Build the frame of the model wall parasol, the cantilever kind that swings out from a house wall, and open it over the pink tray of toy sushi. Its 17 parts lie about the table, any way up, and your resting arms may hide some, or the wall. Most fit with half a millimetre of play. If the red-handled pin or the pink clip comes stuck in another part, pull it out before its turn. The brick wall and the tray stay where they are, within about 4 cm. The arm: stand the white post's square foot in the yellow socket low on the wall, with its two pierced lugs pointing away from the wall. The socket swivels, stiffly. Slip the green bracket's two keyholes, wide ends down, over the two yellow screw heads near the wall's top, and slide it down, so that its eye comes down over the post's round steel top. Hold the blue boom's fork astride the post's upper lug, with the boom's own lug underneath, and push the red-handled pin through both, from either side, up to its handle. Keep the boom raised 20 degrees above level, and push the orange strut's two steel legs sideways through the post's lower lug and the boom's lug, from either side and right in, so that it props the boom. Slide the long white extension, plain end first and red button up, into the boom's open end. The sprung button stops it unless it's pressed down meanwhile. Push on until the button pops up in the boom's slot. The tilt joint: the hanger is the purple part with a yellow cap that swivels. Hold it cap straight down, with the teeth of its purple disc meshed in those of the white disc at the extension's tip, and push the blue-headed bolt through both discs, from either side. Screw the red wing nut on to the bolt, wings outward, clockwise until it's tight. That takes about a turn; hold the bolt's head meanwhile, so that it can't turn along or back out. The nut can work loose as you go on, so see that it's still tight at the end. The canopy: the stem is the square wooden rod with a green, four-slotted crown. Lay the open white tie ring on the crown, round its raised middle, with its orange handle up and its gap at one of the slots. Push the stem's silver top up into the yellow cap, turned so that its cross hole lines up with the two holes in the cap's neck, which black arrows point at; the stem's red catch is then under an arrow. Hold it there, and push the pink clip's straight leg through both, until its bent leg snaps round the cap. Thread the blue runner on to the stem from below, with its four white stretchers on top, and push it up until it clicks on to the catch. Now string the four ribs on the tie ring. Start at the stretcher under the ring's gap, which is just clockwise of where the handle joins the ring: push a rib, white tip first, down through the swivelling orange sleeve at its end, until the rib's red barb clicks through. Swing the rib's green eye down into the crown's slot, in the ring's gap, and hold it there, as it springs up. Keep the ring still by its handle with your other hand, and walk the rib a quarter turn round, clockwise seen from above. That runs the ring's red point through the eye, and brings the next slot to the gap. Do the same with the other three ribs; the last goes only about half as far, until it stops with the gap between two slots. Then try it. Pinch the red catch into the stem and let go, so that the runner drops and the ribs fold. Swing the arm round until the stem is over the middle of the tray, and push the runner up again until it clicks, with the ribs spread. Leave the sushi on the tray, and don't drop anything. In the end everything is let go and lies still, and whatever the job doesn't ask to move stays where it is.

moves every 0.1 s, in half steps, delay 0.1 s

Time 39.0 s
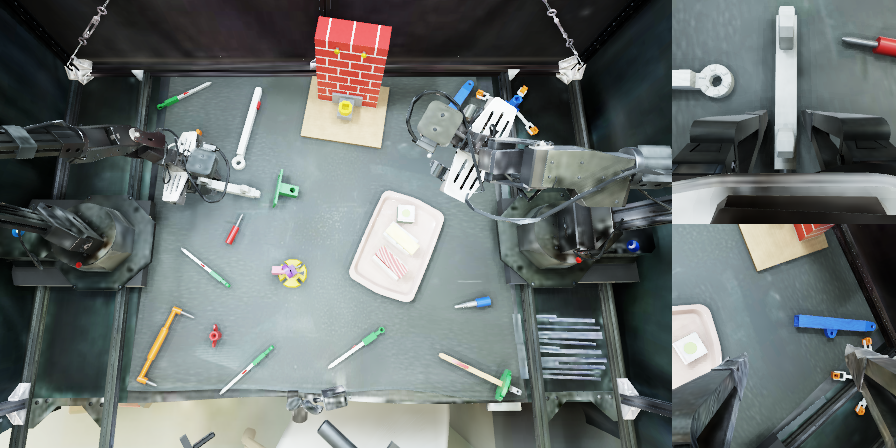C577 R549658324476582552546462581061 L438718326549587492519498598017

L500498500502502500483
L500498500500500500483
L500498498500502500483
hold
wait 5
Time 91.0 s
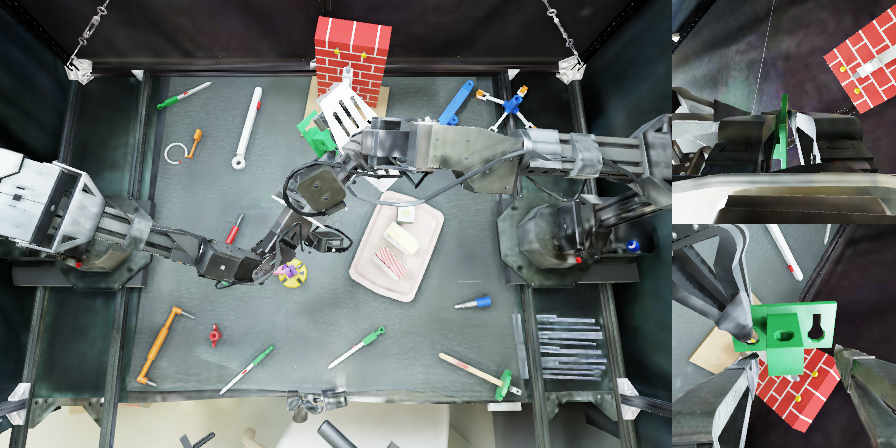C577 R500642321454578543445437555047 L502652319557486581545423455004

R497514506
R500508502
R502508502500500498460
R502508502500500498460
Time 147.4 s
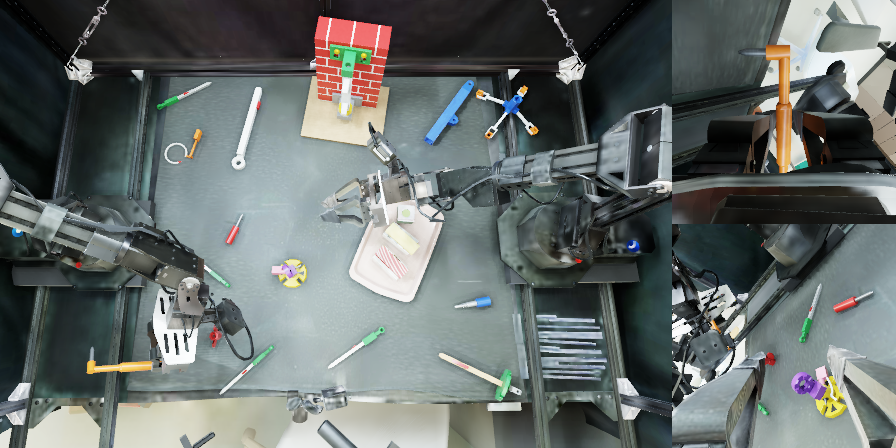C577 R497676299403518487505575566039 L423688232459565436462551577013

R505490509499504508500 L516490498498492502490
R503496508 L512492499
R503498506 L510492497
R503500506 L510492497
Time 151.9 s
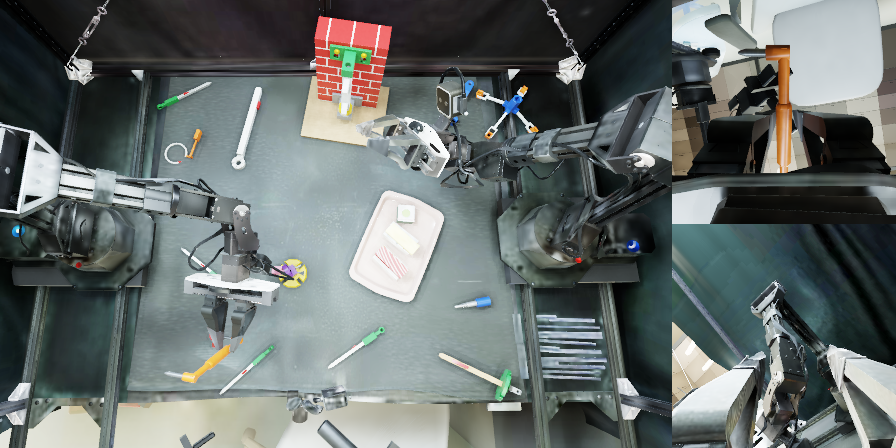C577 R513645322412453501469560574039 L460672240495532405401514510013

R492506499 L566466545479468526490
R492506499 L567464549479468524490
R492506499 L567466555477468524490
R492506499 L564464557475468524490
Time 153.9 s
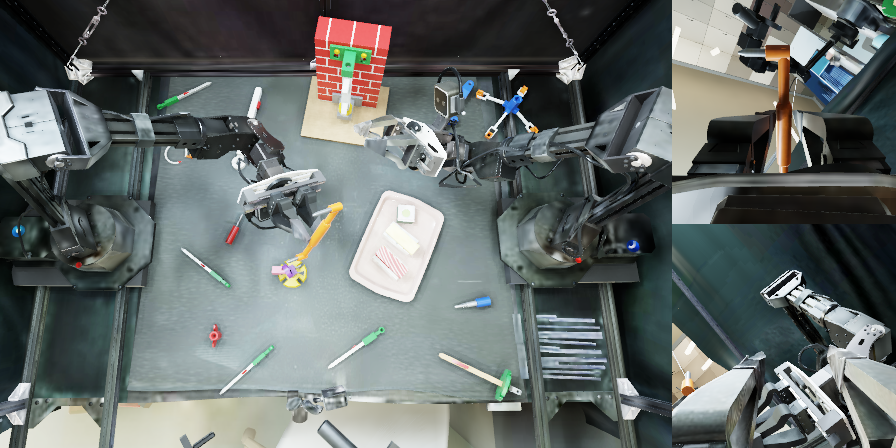C577 R512646322411454501469560574039 L495655284552489415424449460013

L520472575475484507490
L518472580473482507490
L516472576475484507490
L510472574477484506490
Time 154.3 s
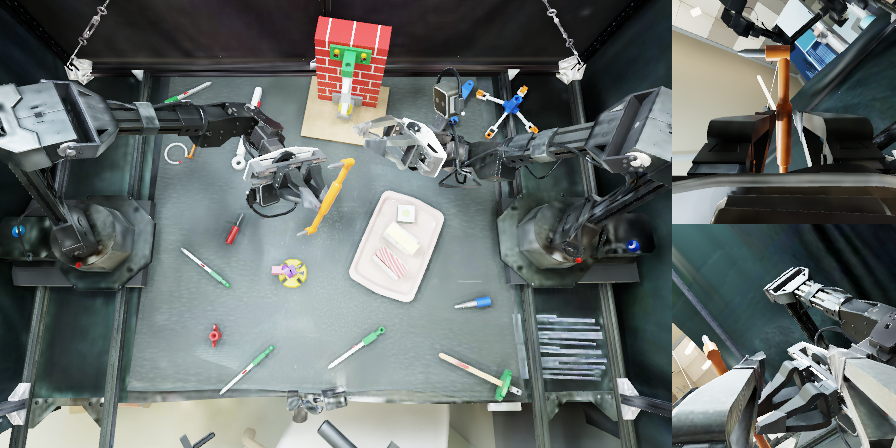C577 R512646322411454501469561573039 L499653297561481423432438460013

L508474561480488502490
L506478553482490502490
L505480545484492500490
L503482530490494499490
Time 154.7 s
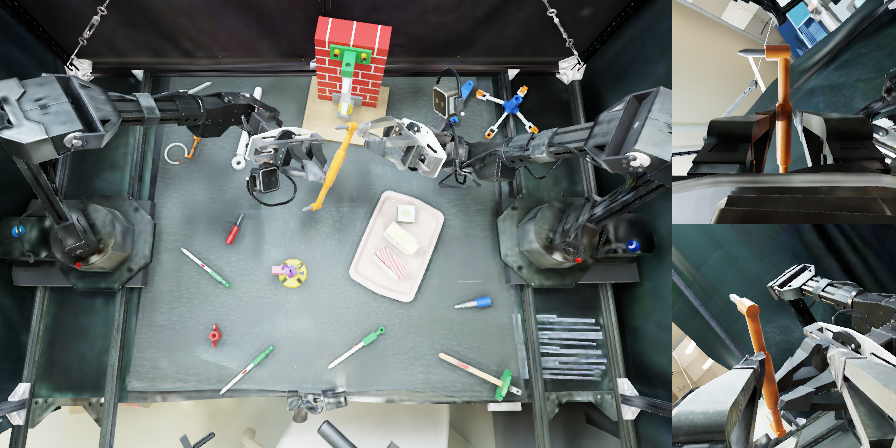C577 R512646321411454501469561573039 L500651306567476430437432463013

L501482524492496499490
L500482522492498499490
L499482524492496499490
L499482524492496499490
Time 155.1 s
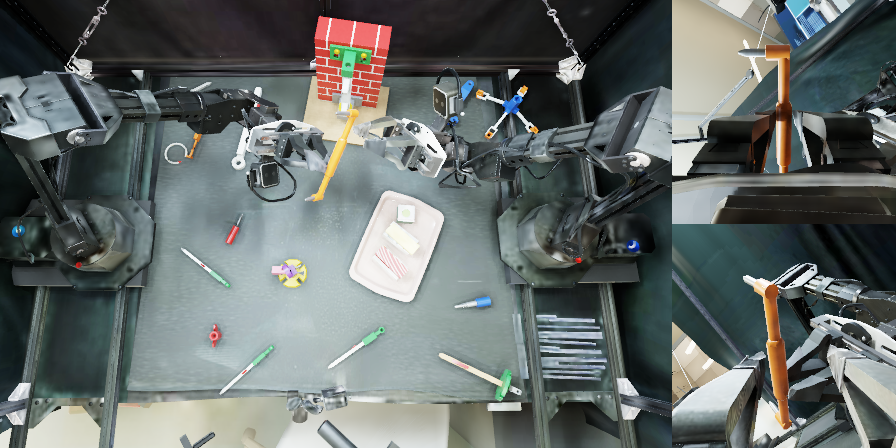C577 R512646321411454501469561573039 L501650309569474432438430464013

L500484522492496499490
L500484522492498499490
L500486520494498499490
L498484516
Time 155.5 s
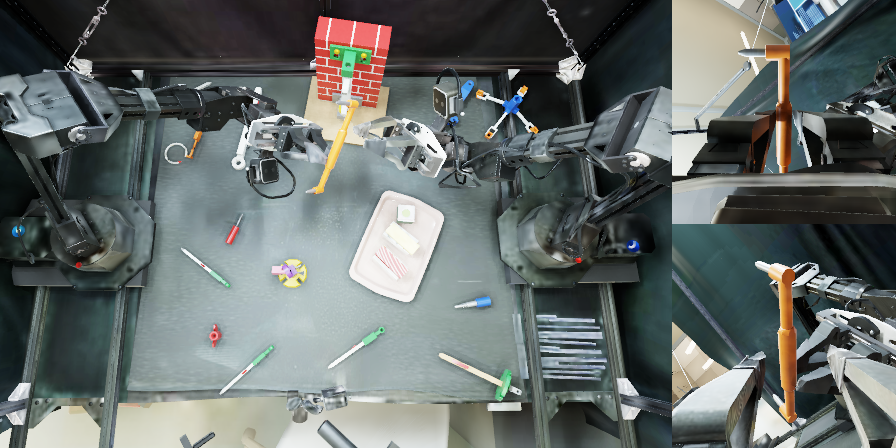C577 R512646321411454501469561573039 L501650312570472435439429465013

L499486510
L497486506
L500486504
L497484506
L500486504
L498486504
L500486504
L500486504
L500486504
L498488504
L498486504
L500488504
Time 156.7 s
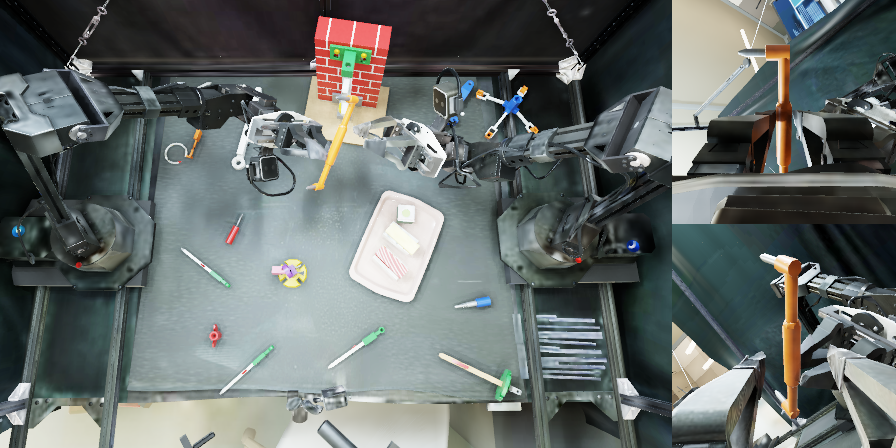C577 R512646321411454501469561573039 L501649313570472435439428465013

L498490504
L500488504
L500490504
L498488502
L498490504
L498490502
L498490504
L498492504
L498490502
L498490504
L498490502
L498490504
R494496499 L498490502
R490492499500500502500 L498492502
R486488497 L498492502
R486490497500500504500 L498490500
R484490498 L498492502
R484490500500502504500 L500494500
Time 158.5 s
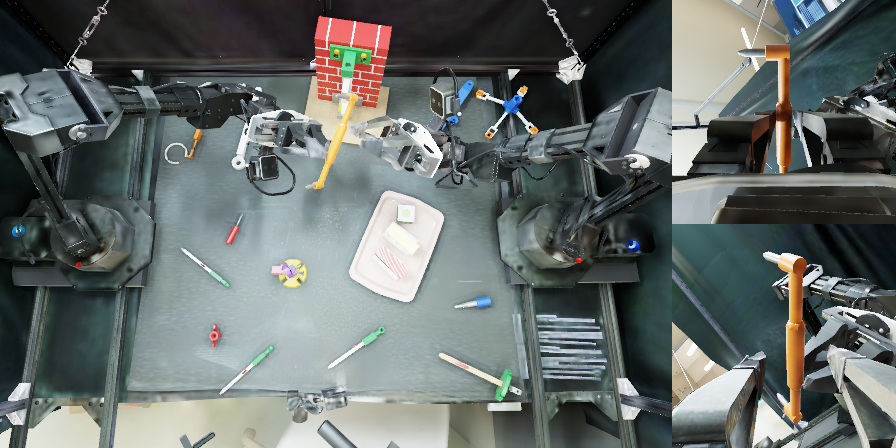C577 R510645321412453501468561573039 L501649314570471435439428466013

R488492501 L500492500
R488492501498500504500 L498492500
R486492501 L500494500
R488492499 L498492502
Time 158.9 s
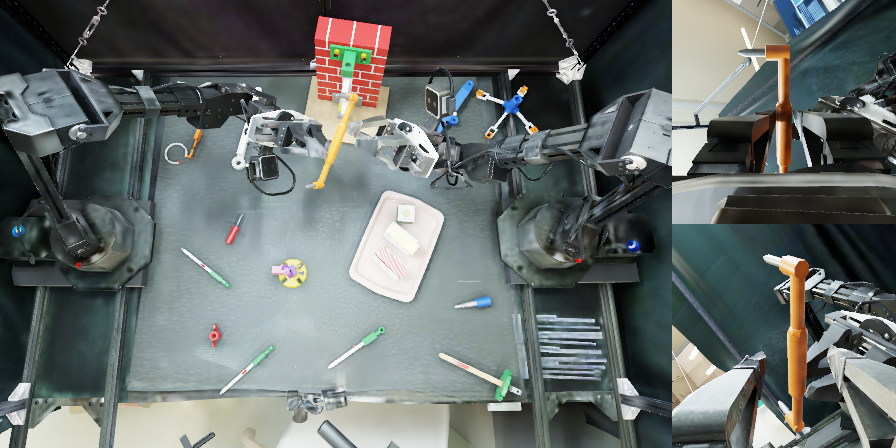C577 R508644321413451502468561573039 L501649314570471435439428466013

R486492499 L498492502
R486490501 L500492502
R486490501 L500492500
R484490500 L498492500
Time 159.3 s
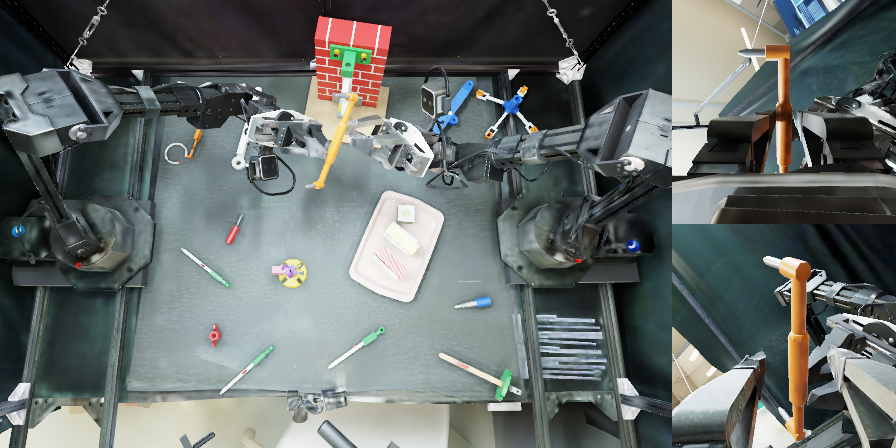C577 R506643321413451502467561573039 L501649314570471435439428466013

R484488500 L498492500
R484490498 L498492502
R490492501 L500494502
R494494501 L498492500
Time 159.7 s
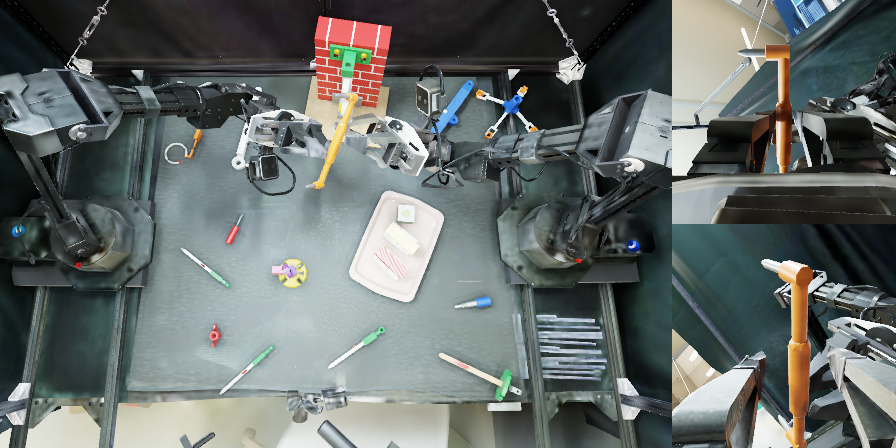C577 R504642321413451501467561573039 L501649314570471435439428466013

R496494500500502502460 L498492500
R496496500500502502460 L498492500
R498496498500500502475 L500494502
R498494496502498502486 L498494500
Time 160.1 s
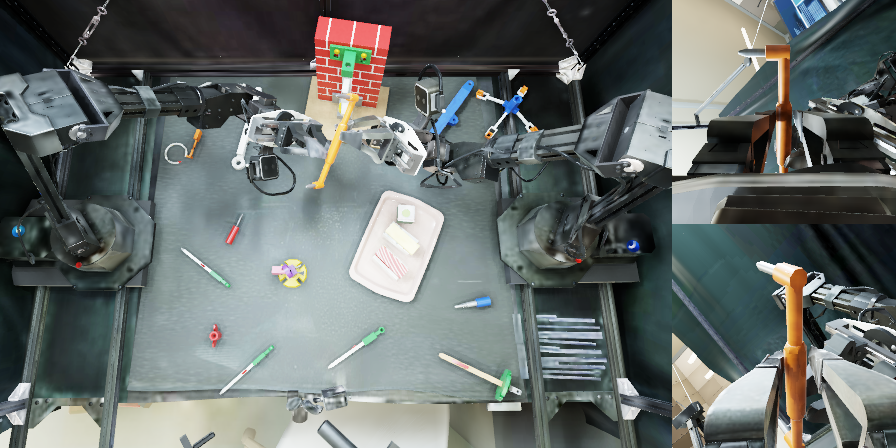C577 R504642321413451503468561572014 L501649314570471435439428466013

R498494498502500502486 L498492502
R498494498500500502486 L498494500
R498496498 L498492500
R498496498 L498494502
R498496496 L498494500
R498496498 L500496500
R498494496 L500492502
R498496496 L498494502
R498496496 L498494500
R498494496 L500494502
R498496496 L500494502
R500494498 L498494500
R498498498 L500494502
R498494498 L500496502
R498498496 L498496500
R498494496 L500492502
R498496498 L500492502
R498496496 L500494502
R498496498 L500496502
R498496496 L500494502
R498496498 L498494502
R500496496 L498494502
R498494498 L498496500
R498496496 L500494502
R498496496 L500492502
R498496498 L500496502
R498496496 L498494500
R498494498 L498494502500498498517
R498496498 L498492500500498498517
R500494496 L498494500500500498514
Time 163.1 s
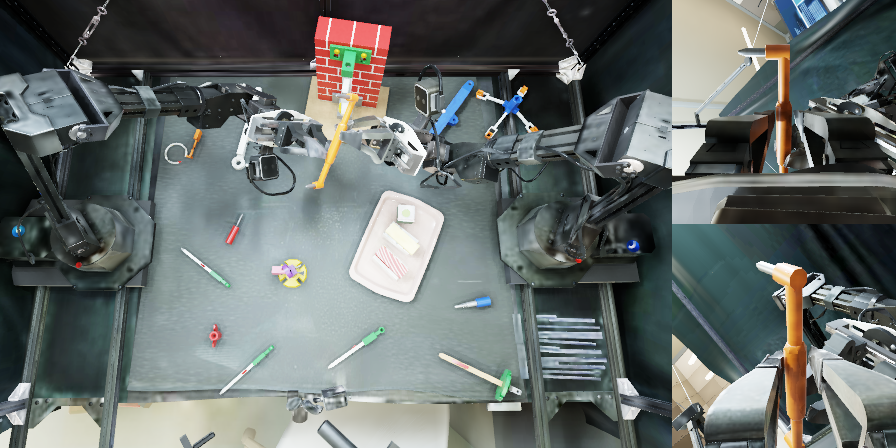C577 R503642321413451503468561572014 L501648314570471435439428466027

L498496500
L498496500
hold
hold
L498496500
hold
hold
hold
L498496500
hold
R500496502 L500496500
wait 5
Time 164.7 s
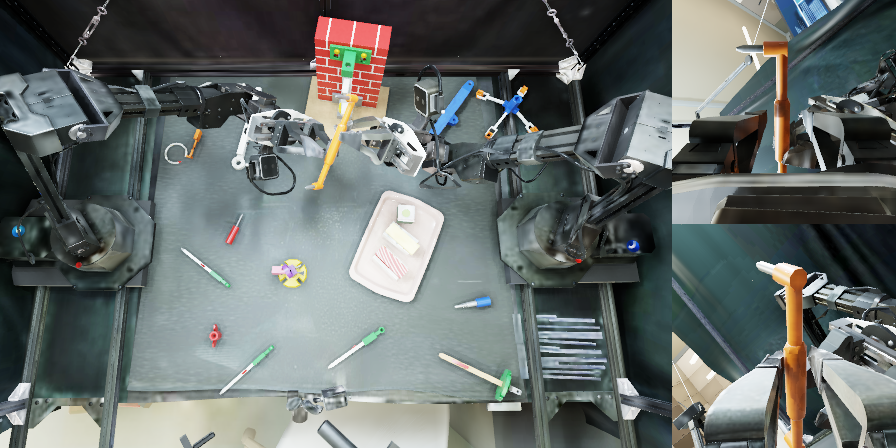C577 R503641321413451502467561572014 L501648314570470435439429466029

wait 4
L482504514
L467508531
L451516547
L444526552
L456508513506502501500
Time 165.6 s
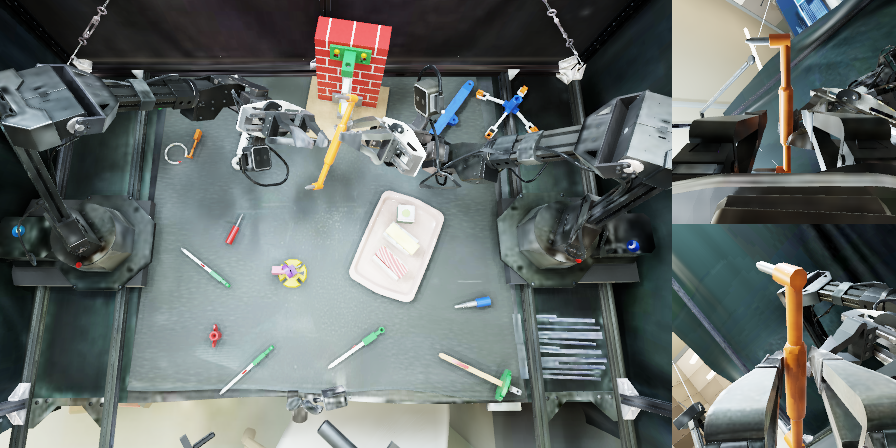C577 R503641321413451502467561572014 L494649320570470435437430465029

L473490475512506501500
L478470441522510502500
L478462425526512501500
L481470434522512502500
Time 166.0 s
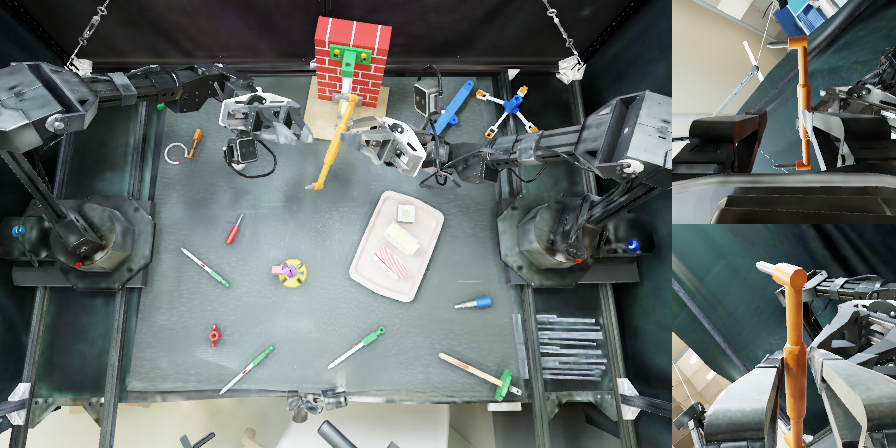C577 R503641321413451502467561572014 L489644315568478430436436458029

L479474433524512503500
L475474431526510501500
L475478435524508503500
R497514506497500494490 L473482433526508501500
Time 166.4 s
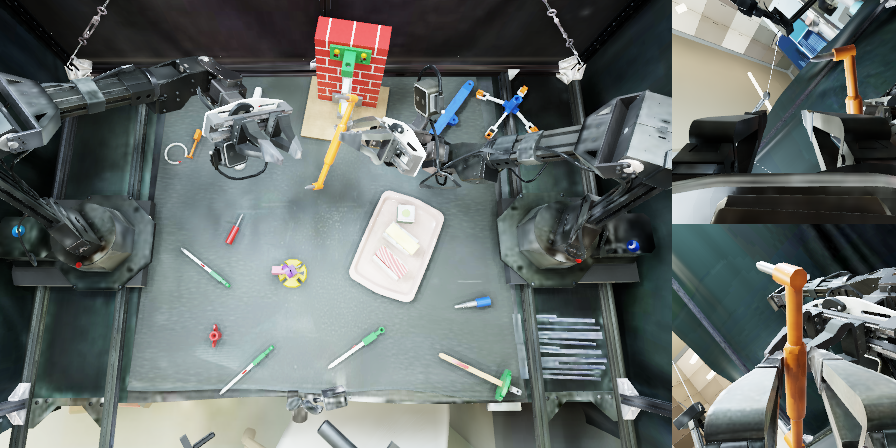C577 R503641321413451502467561572014 L486638306564488424433443452029

R497528514491502487490 L467480430528508501500
R497530514491502487490 L472486441524508501500
R498544522488506481490 L468488440526506499500
R499560526482506476490 L462490440530506499500
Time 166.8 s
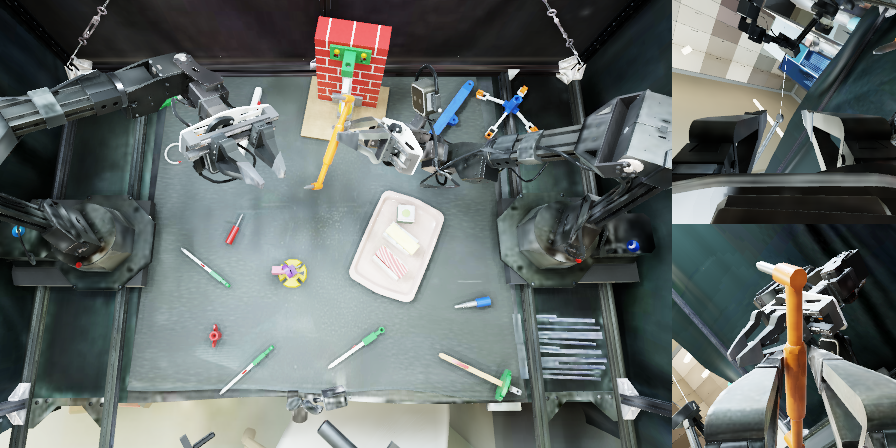C577 R502645322410457505472565570014 L480632295561502421429456445029

R501552524484506478490 L469494450524504501500
R503562526482508476490 L467494448526504499500
R507576527479508470490 L460494445528502497500
R508562523482506476490 L470500459520502498500
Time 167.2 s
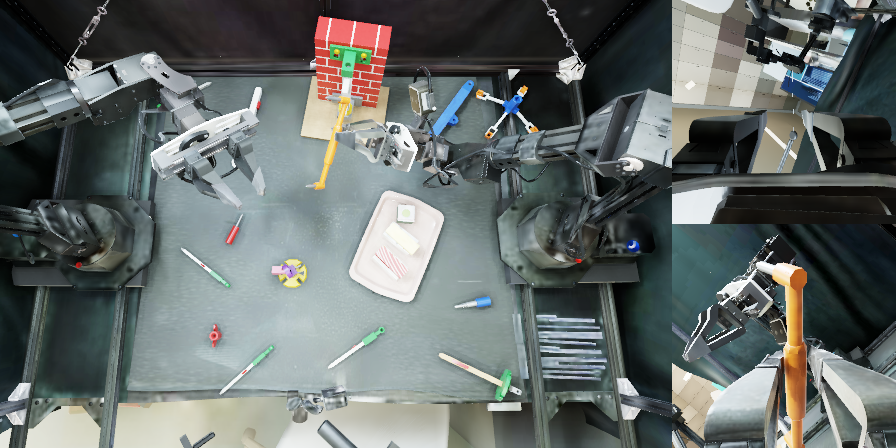C577 R502654326405471512485575564014 L473628286560515422427471438029

R511568525482508476490 L468502460523502496500
R513576528481510472490 L464504460526500497500
R512566521484508476490 L471506467522500498500
R518572524485508474490 L471506469523500496500
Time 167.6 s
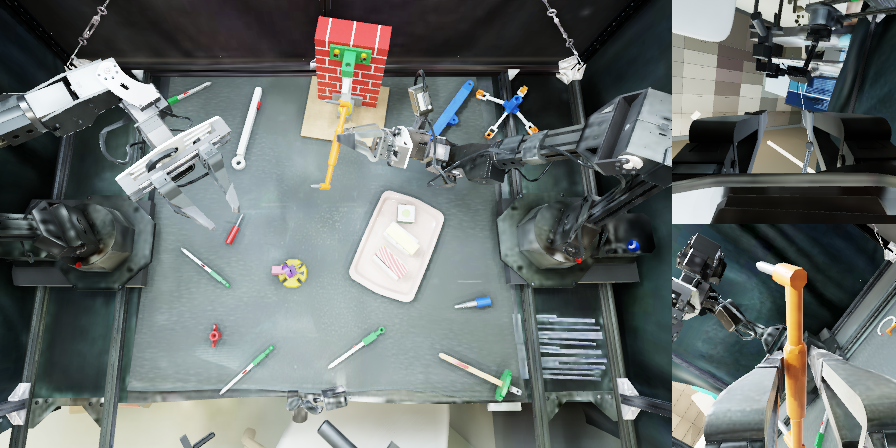C577 R503664330403485518498582558014 L466625280562524425426486435029

R523580529483510472490 L465508470525500495500
R521576526483510474490 L471510475521498496500
R525578527485510474490 L470510477521498496500
R529586527483510472490 L470512479523498494500
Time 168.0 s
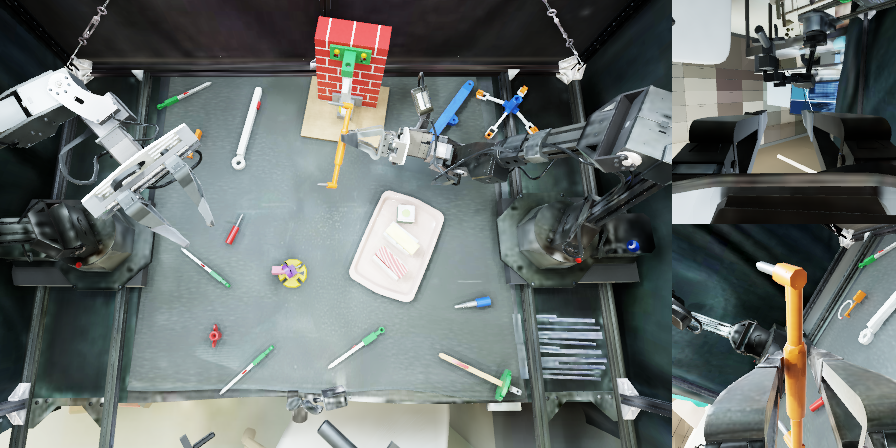C577 R506673334403499524512585551014 L459624275564531430426502433029

R531586525485510472490 L472512481521498494500
R535584526485510472490 L474510483521496494500
R539586526485510470490 L471512485523496492500
R541584527485510470490 L473512485521496492500
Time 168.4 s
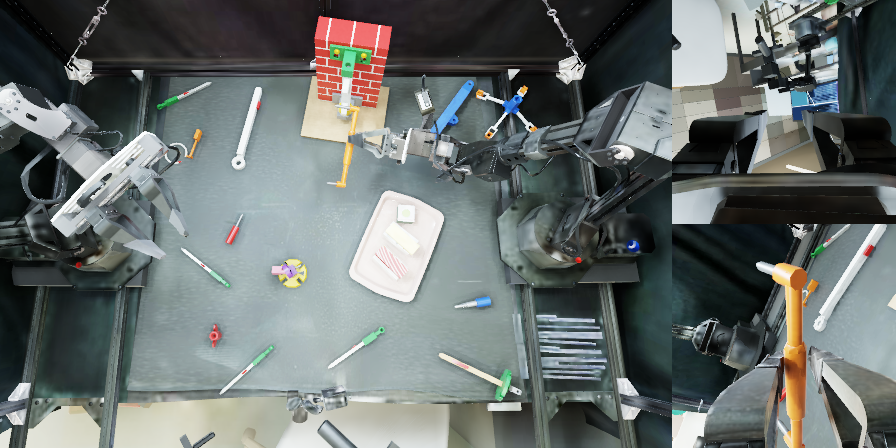C577 R511685339405515529527586544014 L452622272569535437429519433029

R545586527485510470490 L475512489519496492500
R548588525485510470490 L477512491519496492500
R548584523487508472490 L480512496517494494500
R542574519487508474490 L494516499508498499500
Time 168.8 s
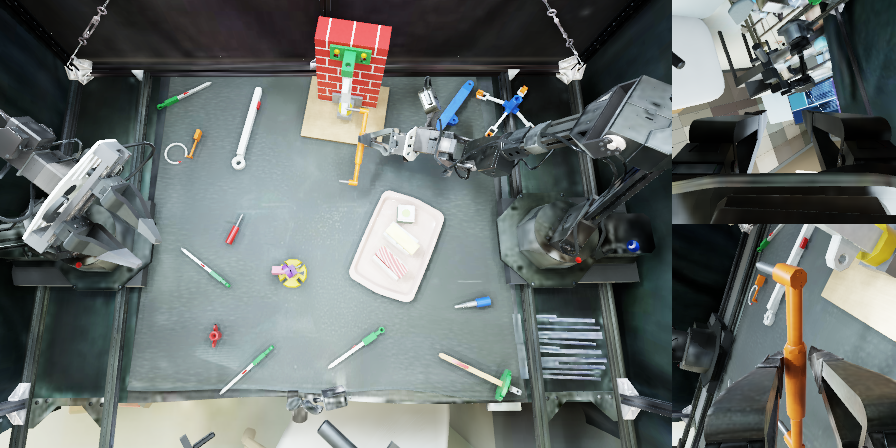C577 R518697344411531532542583536014 L445621269574537444433535434029

R535564514488508479490 L506518503
R529558509490506481490 L512520505499500508500
R525550507490506485490 L513518505497500508500
R520536504493504489490 L513520505497500508500
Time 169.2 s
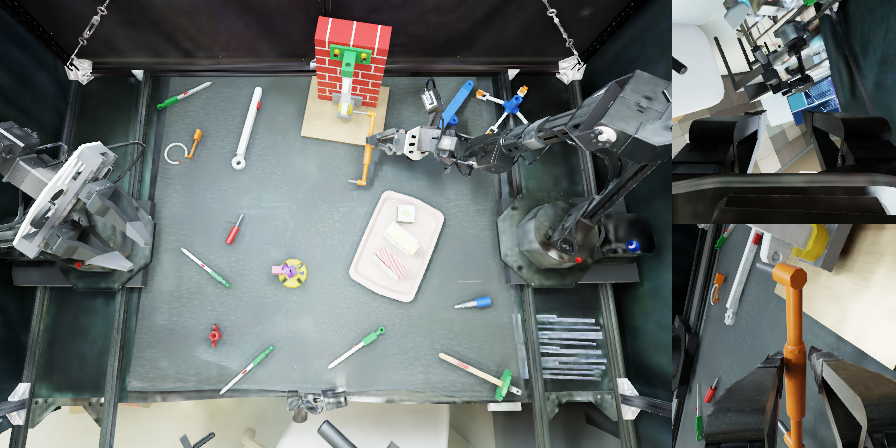C577 R522704347416542534552580531014 L444621269575537445434537434029

R506526501495502493490 L513518505497500506500
R496520500494502495490 L515518506497500508500
R490516501496502496490 L515516506497500506500
R486514501 L515518506497500508500
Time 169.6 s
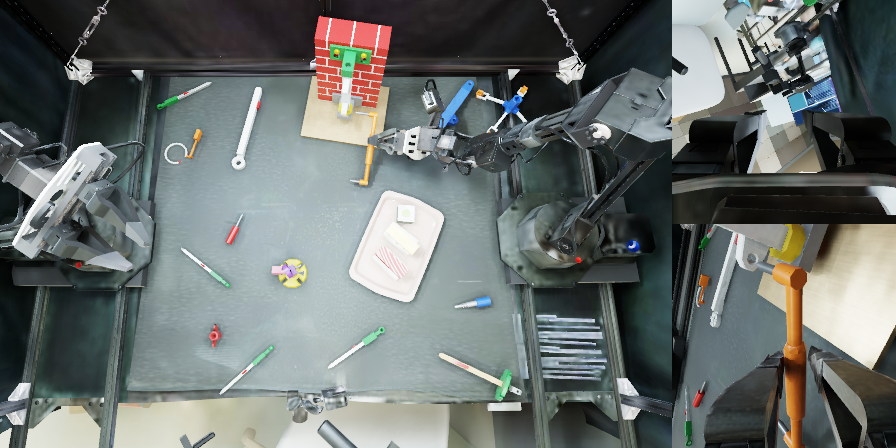C577 R522706348417544535554579529014 L444621269575537445434537435029

R484514498 L515516506497500508500
R484514496496498496490 L515518506497500508500
R490514497 L515518506497500506500
R494510495 L515516506497500506500
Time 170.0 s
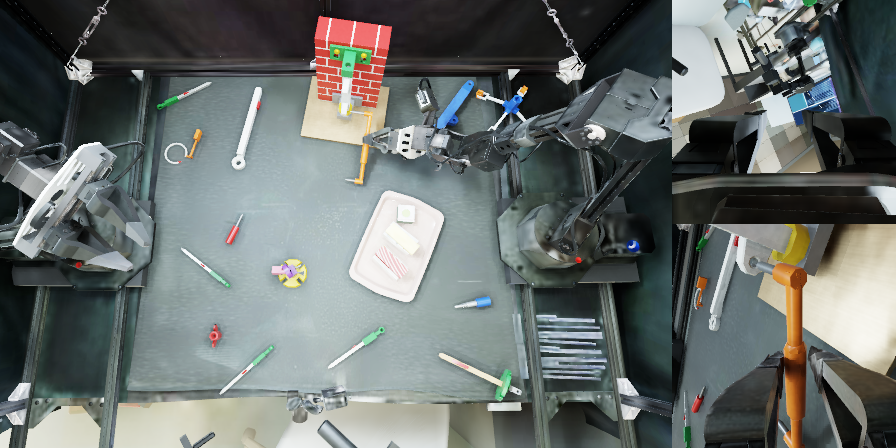C577 R519707349418545535555578528014 L444621269575537445434537435029

R499512494 L515516506497500508500
R501510494 L515516506497500508500
R501510494 L515518506497500508500
R501510494 L516516504497500508500
R499510494 L515516506497500506500
R501510494 L516516504497500506500
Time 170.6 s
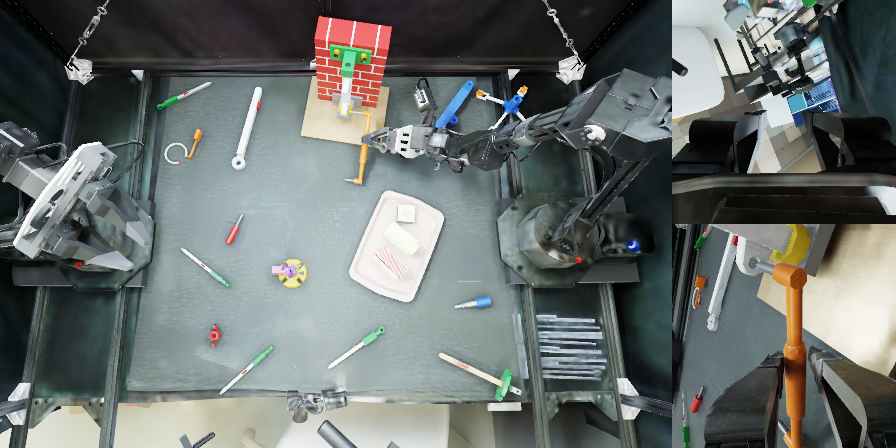C577 R519707349418545534555578528014 L444621269575537445434537434029

R501510494 L516516504495500508500
R501510494 L516516504495500508500
R501512494 L514516503497502506500
R500510496 L514516503497502508500
R501510494 L513518505497500508500
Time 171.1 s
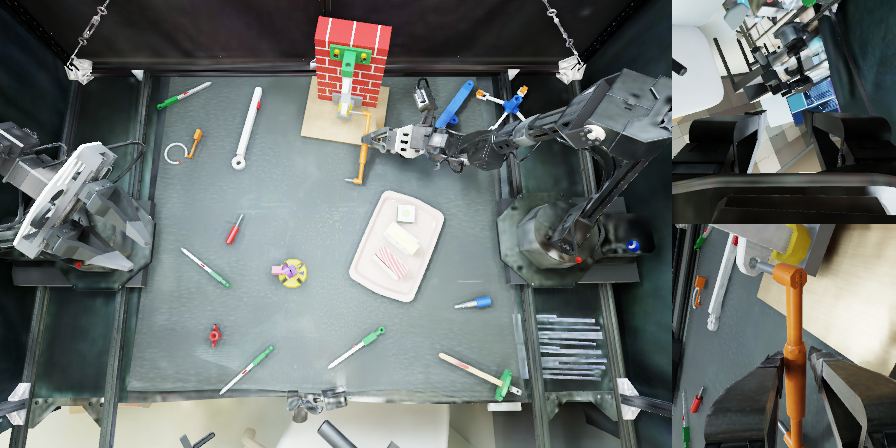C577 R519707349418545534555578528014 L444621269575537445434537434029

R501508494 L515516506497500508500
R501510494 L515516506497500506500
R501508494 L515516506497500506500
R499508494 L515516506497500506500
R501510494 L515516506497500508500
R501510494 L515516506497500508500
R501510494 L515514506497500506500
R500510496 L515518506497500506500
R501510494 L515516506497500506500
R501510494 L515518506497500508500
R501510494 L515516506497500508500
R501510494 L515518506495500508500
R501510494 L515518506497500508500
R494508495498502500490 L515516506497500508500
R492510497498504500490 L515516506497500508500
R488512495498504500490 L515516506497500506500
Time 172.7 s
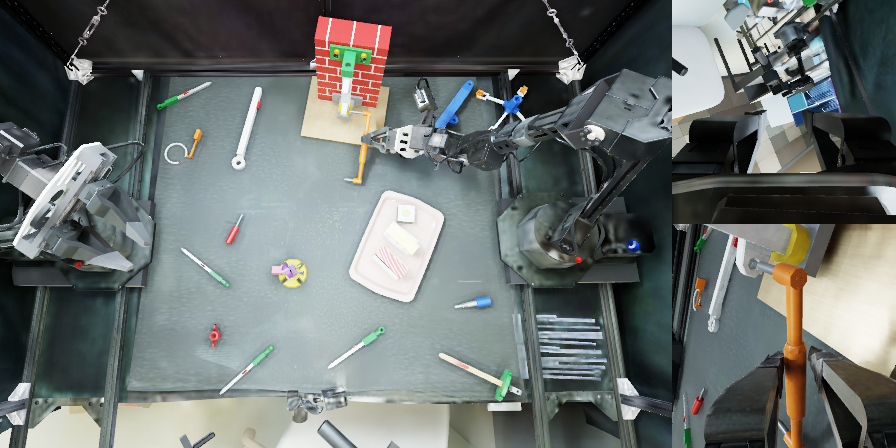C577 R519707349418545535555579527014 L444621269575537445434537434029

R488514495500504500490 L515516506497500506500
R493514493 L515516506497500508500
R497512494498502498490 L515516506495500508500
R500512496 L515518506497500508500
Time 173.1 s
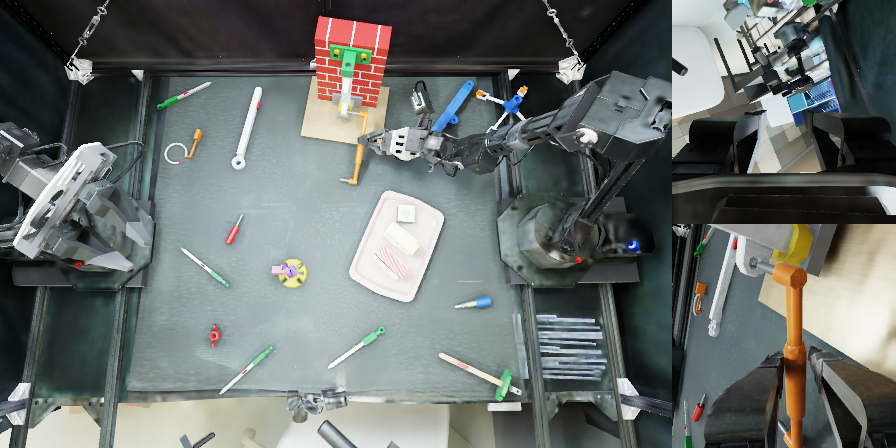C577 R517707349419545537555579526014 L444621269575537445434537434029

R500510496 L515518506497500508500
R496510496 L515518506497500508500
R494508497 L515516506497500506500
R490510495 L515516506497500506500
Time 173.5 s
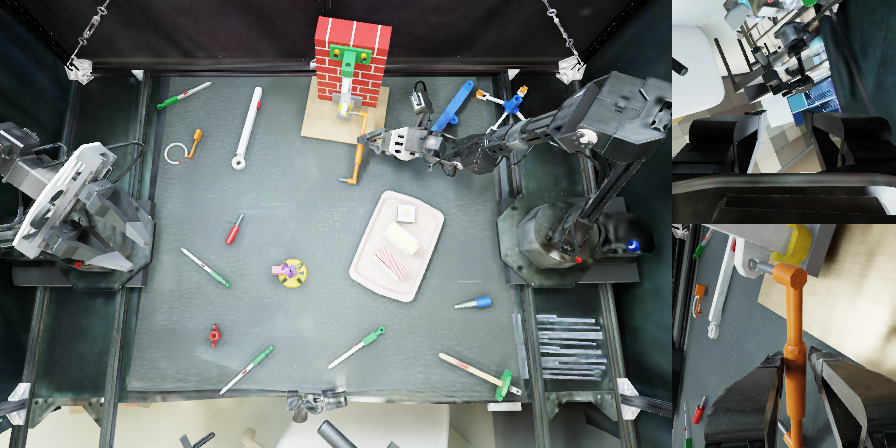C577 R517708349419545538556579525014 L444621269575537445434537434029

R500500500500500500490 L515516506497500508500
R500500500 L515516506497500508500
L515518506497500508500
L513516505497500506500
R505500494 L515516506497500506500
R511500493500500496490 L516516504495500508500
R511500491 L515516506495500506500
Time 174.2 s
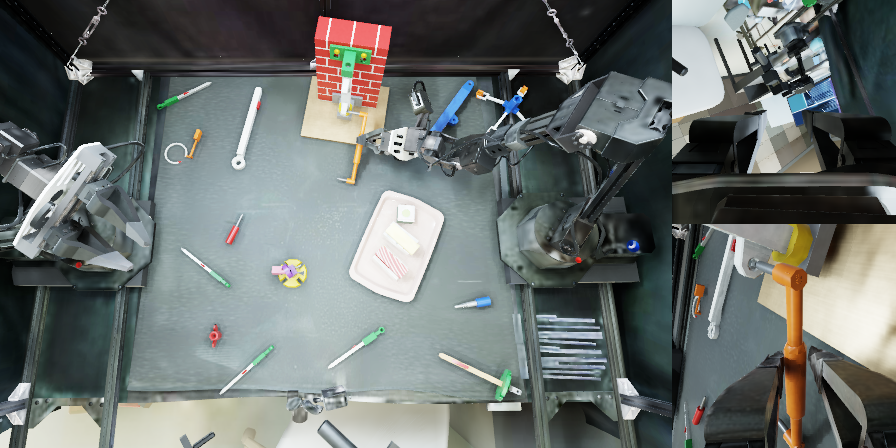C577 R517707349419545538556579525014 L444621269575537445434537434029

R511502493 L516516504497500508500
R509504493 L515516506497500508500
R507504495 L515518506497500508500
R507504495 L514516503497502506500
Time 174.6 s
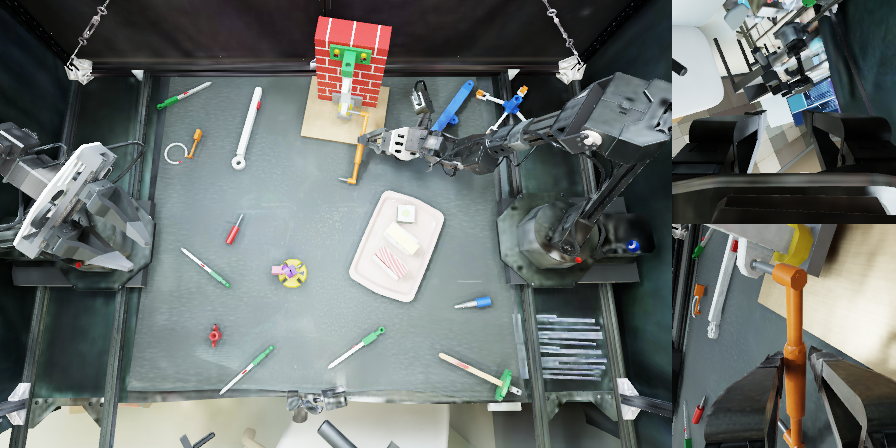C577 R517707349420546538557579525014 L444621269575537445434537434029

R500506496 L515516506497500506500
R496510498 L515514506497500506500
R492510497 L515516506497500508500
R490510497 L515516506497500508500
R492512495 L515516506497500508500
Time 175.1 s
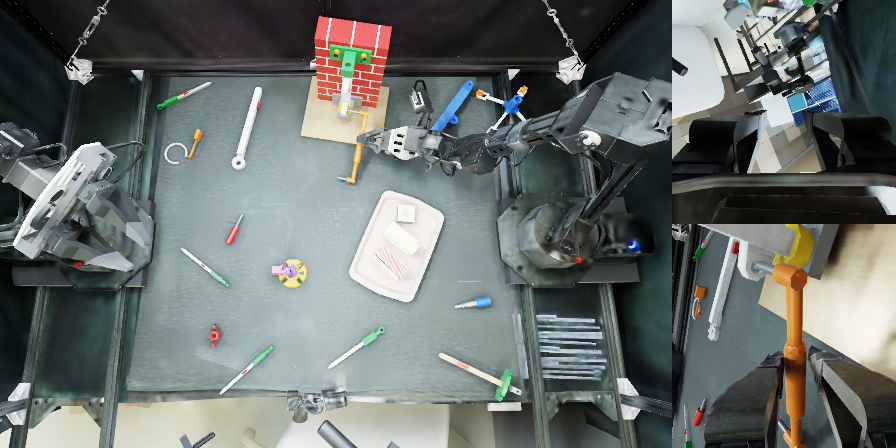C577 R516707349420546538557579525014 L444621269575537445434537434029

R490510495 L515516506497500506500
R490508497 L515516506497500506500
R488508497 L515516506497500508500
R486508499 L515518506497500508500
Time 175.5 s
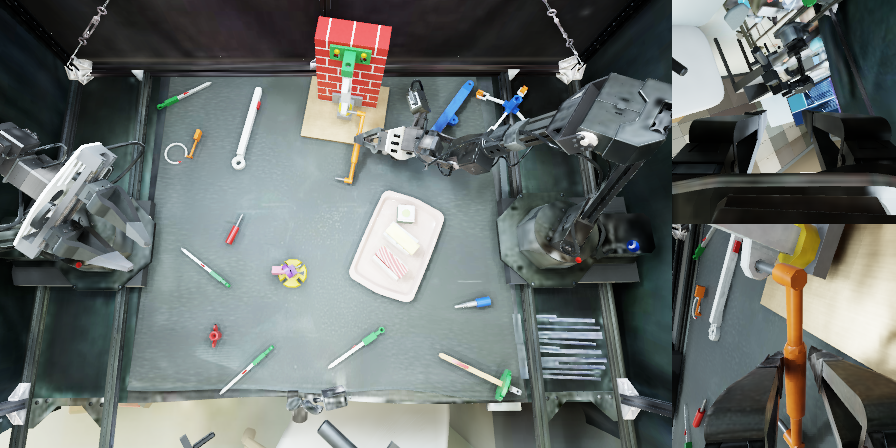C577 R515707349420546538557578525014 L444621269575537445434537434029

R486510499 L515518506497500508500
R486510499 L514516503497500508500
R486510499 L515516506497500506500
R484508498 L514516503497500506500
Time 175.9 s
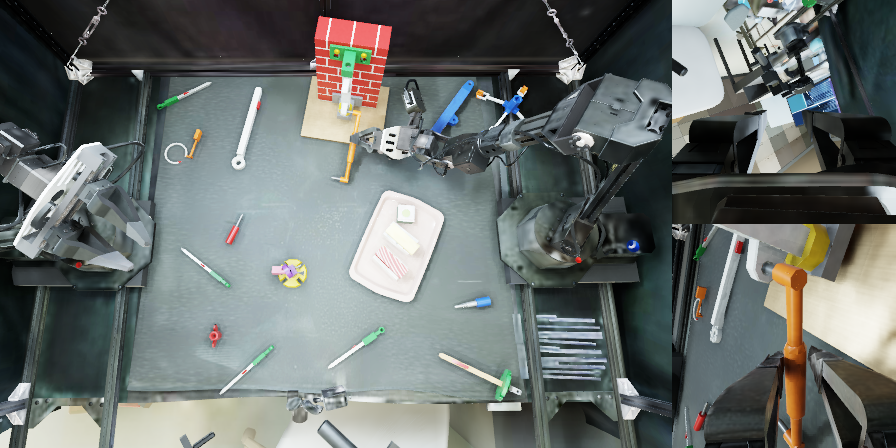C577 R512707350420546538557579525014 L444621269575537446434537434029

R484508500 L514514503497502506500
R484508498 L516516504497502508500
R484510498 L515518506497500508500
R486508501 L515516506497500508500
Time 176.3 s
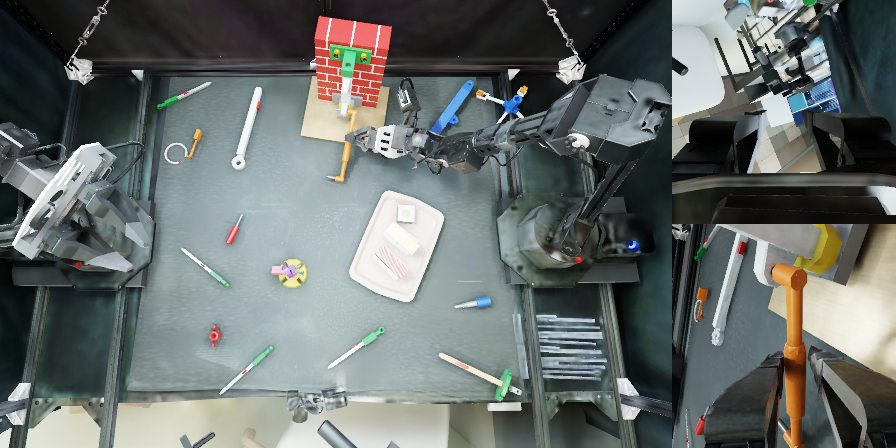C577 R510707350420546538557578525014 L444621269575537445434537434029

R492510497 L517518508497500508500
R500500500500500500490 L515518506497500508500
R500500500 L517516506497500506500
L515516506497500506500
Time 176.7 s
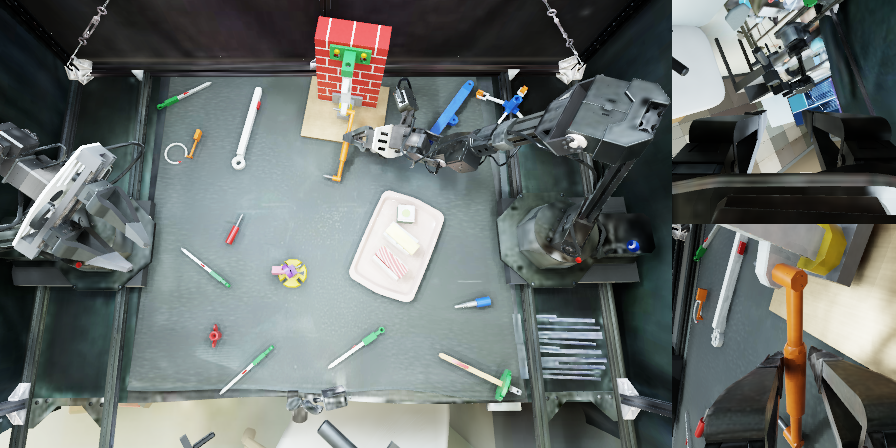C577 R509707350420546538557578525014 L444621269575537445434537434029

L515514506497500506500
R498498500500500500518 L515516506497500506500
R498498500500500500518 L515516506497500508500
R500500500500500500515 L515516506497500508500
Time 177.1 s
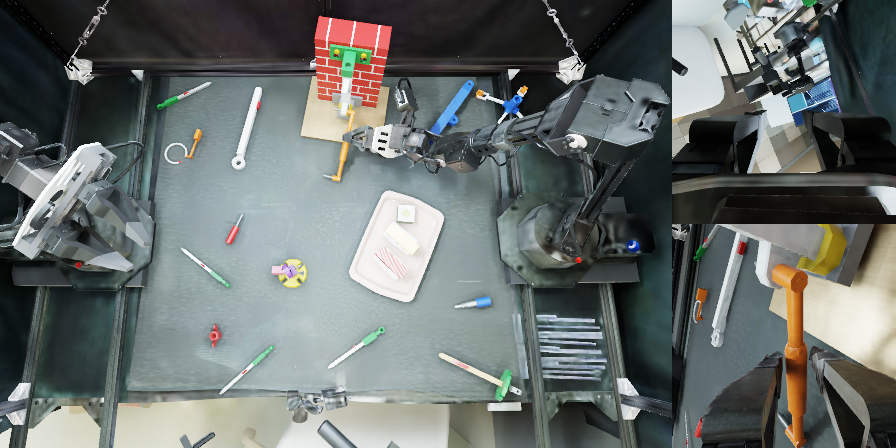C577 R509707350420546538557578525029 L444621269575537445434537434029

L515518506497500508500
L515516506497500506500
L515516506497500506500
L515516506497500508500
L515516506497500508500
L515516506497500506500
L515516506497500506500
L515516506495500508500
L515516506495500508500
L515516506497500508500
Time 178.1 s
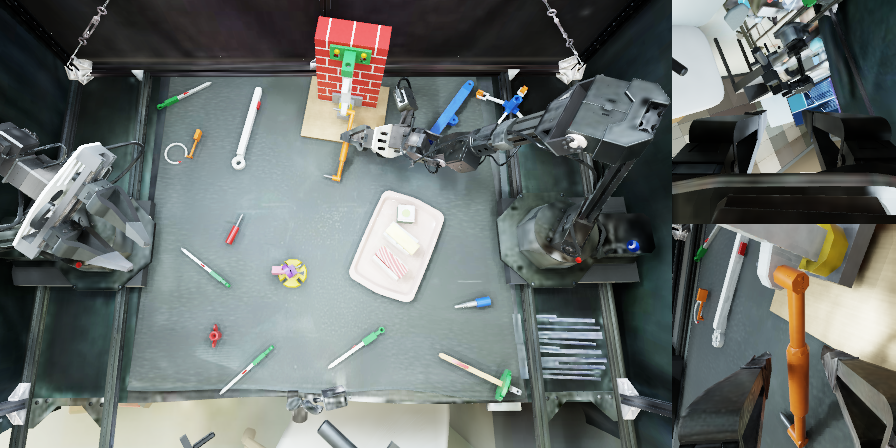C577 R509707350420546538557578525031 L444621269575537445434537434029

L515518506497500506500
L515518506497500508500
L515516506497500506500
L517518508497500508500
L515516506497500506500
L515516506497500506500
L517516506497500506500
L517518508497500508500
L515516506497500506500
L515518506497500508500
L515516506497500508500
L515516506497500508500
L515516506497500506500
L515516506497500506500
L515516506497500508500
L515516506497500508500
L515516506497500506500
L515518506497500506500
L515516506495500508500
R519486490 L521530514505502509500
R540474480 L524542521513504509500
R557464472 L535566532520506516500
R565464473 L542582539522506522500
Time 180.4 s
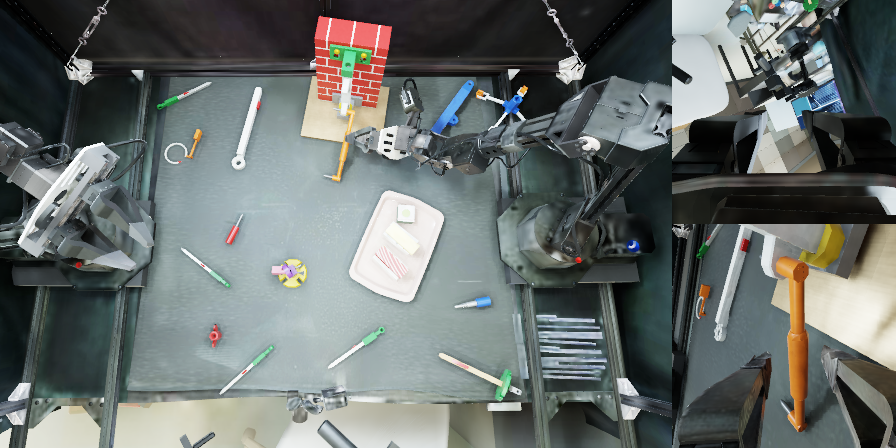C577 R514704347420546538557578526031 L445625270573542446432541439029

R554474480 L540576536518504522500
R533488489 L537576534518506520506
R517500496 L533582534520510520506
R508504499 L531580531518510520500
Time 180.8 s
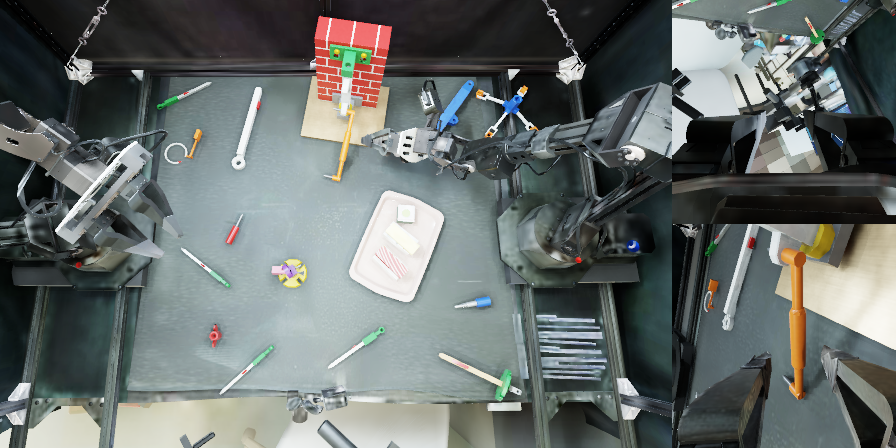C577 R520700345419545538556578526031 L449635275568554450427541446033

R506504499 L527584529520512522500
R506504501 L523592531522516524500
R504504500 L520580524518514520500
R504502500 L516582524518516520500
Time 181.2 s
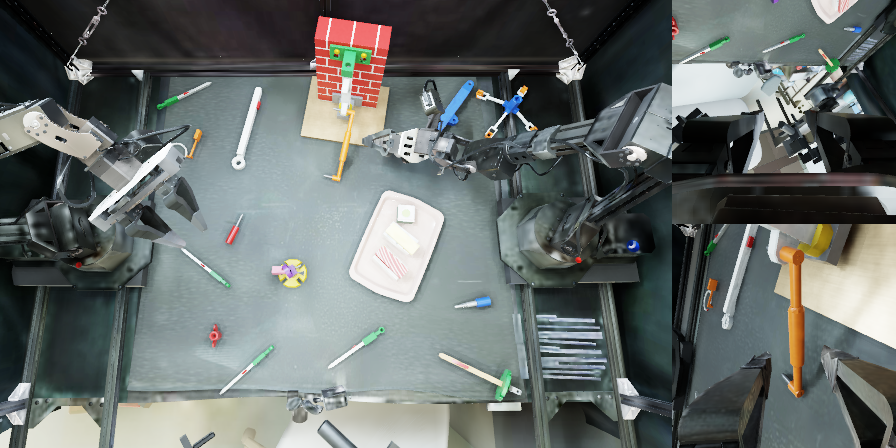C577 R520700344419545538556578526031 L452647280558567453419540456034

R504504500 L512588523520520522500
R504504500 L508578519516518520500
R504504502 L506580519518520522500
R504502502 L502586522520524522500
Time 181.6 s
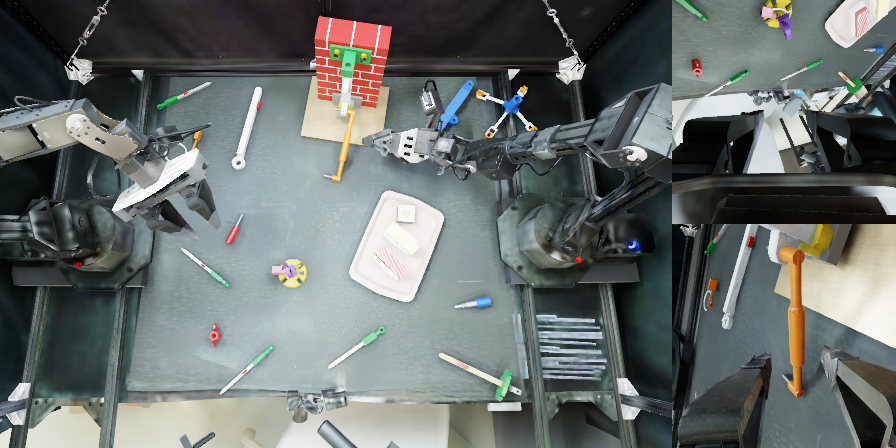C577 R520700344419545538556578526031 L453659285546577457412536470034

R504504502 L502572516516520520500
R506504501 L498572518516520520500
R504504502 L496580520518526520500
R504504502 L498566516514520518500
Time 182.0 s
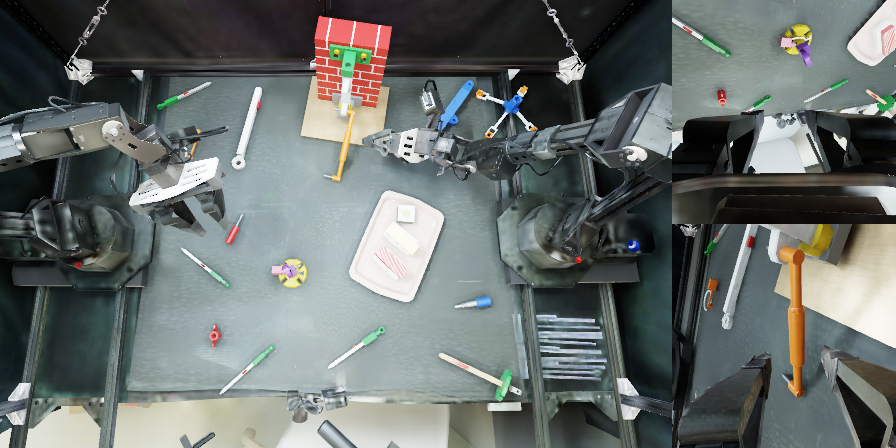C577 R520700344419545538556578526031 L452670288532586460405529485034

R504504502 L492570517514524518500
R504504502 L488578521516530520500
R504504502 L484590522518534524500
R504504502 L480592522517536526500
